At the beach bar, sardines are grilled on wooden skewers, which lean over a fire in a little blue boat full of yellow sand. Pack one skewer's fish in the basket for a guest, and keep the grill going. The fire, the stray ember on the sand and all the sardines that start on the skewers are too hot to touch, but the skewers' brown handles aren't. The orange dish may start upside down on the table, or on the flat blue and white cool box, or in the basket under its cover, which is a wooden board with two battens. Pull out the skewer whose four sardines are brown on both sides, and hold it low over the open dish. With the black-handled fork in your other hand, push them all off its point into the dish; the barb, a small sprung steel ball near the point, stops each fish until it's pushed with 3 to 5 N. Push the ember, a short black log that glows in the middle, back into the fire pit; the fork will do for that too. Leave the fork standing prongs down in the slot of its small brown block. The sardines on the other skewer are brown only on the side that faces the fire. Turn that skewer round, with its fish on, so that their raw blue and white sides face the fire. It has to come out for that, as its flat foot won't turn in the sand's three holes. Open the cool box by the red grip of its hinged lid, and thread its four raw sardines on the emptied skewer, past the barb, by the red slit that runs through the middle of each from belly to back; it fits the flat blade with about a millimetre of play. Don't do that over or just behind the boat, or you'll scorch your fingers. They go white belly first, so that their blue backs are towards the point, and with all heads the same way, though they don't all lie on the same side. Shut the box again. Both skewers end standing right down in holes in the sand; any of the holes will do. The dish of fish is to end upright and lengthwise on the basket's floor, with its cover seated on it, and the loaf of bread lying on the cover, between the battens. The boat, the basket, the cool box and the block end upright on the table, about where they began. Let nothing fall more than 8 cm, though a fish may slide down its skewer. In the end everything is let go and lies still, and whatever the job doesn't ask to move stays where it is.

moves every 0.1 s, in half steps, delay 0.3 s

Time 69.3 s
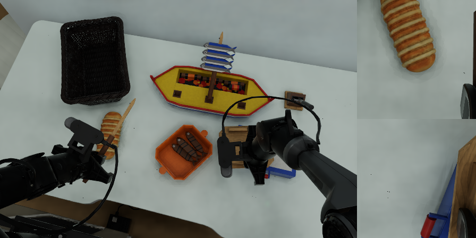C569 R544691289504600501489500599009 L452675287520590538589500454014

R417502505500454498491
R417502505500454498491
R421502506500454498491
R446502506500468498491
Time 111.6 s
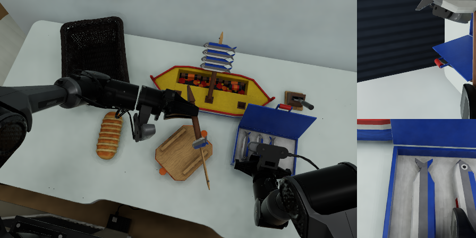C569 R557700299513569572598500482019 L510659309593532485471594519014

R446454444470510529490 L492508500
R446460443471512533490 L492508500
R450464444471514535490 L491508498
R455468447471514535490 L491506498
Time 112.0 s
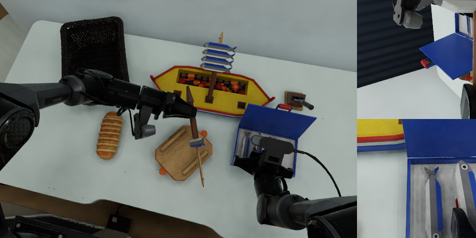C569 R552691294509577563597508477019 L510661310593534484470593522014

R457468448471516535490 L493506497
R459470454473516537490 L497504497
R460470458473514537490
R461472462473512537490
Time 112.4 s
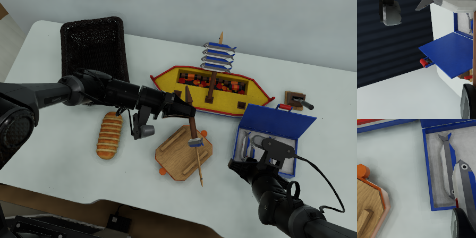C569 R545686285498587548592521466019 L509662310593534485469593522014

R463472461473514537490
R465476463473516537490
R465476463473514537490
R463478465474514539490
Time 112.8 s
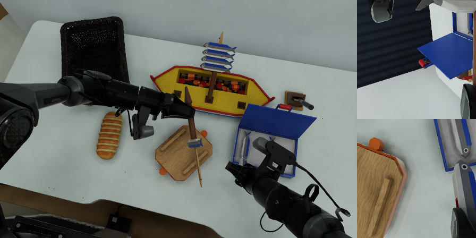C569 R539683277484592535583532455019 L509662310593534485469593522014

R462478468476514538490
R460478470476512538490
R459476472476512538490
R459476472476510538490
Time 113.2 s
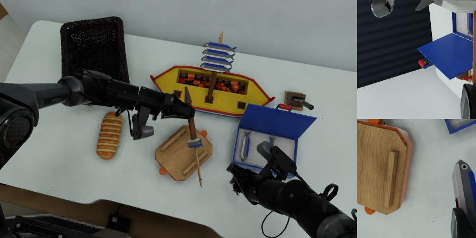C569 R534680270466592521570539440019 L509662310593534485469593522014

R459480472476512540490
R459482474476512540490
R459484474474512541490
R461486474474512539490
